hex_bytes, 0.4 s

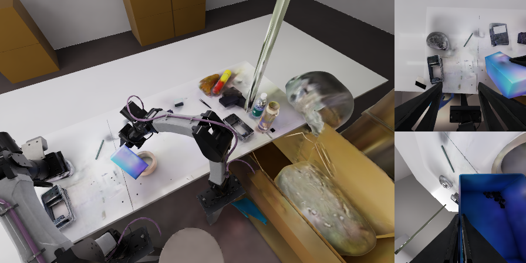R -321 674 392, -72 68 -15, 67 62 -40, 5. L -465 556 237, -23 88 42, 87 -1 50, 60. Camera 873, 0 82 57, 100 0 0

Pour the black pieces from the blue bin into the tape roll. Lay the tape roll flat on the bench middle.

94183F7459596AD973FFF800800800800800800554
